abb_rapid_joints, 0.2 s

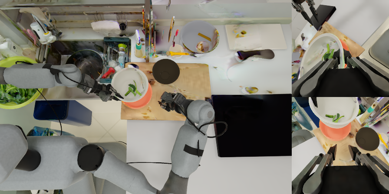R joints -156 28 139 96 37 -15 -87, 287 -517 223, 42 38 -82, 81 -57 15, 41. L joints 135 82 -109 -98 -57 15 35, 300 -298 193, -16 -69 -71, -70 59 -41, 10. Camera 39 -426 1109, 28 -1 -96, -2 -100 0
T_ROB_R: MoveAbsJ [-156.4,28.3,138.7,96.4,36.8,-14.9,-87.3], vmax, fine, tool0;
T_ROB_R: g_MoveTo 40.9;
T_ROB_L: MoveAbsJ [135.1,82.3,-109.5,-97.7,-57.1,14.8,35.2], vmax, fine, tool0;
T_ROB_L: g_MoveTo 10.1;

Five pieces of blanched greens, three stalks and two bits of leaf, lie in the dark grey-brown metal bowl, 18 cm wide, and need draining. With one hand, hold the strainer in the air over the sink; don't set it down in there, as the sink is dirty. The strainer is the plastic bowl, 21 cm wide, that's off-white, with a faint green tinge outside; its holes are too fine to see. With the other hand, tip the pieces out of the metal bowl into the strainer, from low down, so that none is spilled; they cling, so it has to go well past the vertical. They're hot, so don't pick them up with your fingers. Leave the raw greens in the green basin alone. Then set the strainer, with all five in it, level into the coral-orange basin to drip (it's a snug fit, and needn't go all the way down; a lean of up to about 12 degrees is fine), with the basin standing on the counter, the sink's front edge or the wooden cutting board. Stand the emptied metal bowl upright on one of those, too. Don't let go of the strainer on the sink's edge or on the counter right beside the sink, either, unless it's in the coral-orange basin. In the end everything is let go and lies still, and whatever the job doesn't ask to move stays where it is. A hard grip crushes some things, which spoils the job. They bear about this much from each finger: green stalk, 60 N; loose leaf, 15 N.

T_ROB_R: MoveAbsJ [-156.4,28.5,138.7,96.4,36.8,-15.0,-87.2], vmax, fine, tool0;
T_ROB_R: g_MoveTo 42.2;
T_ROB_L: MoveAbsJ [135.3,83.7,-109.7,-96.8,-57.0,14.5,35.5], vmax, fine, tool0;
T_ROB_L: g_MoveTo 0.0;
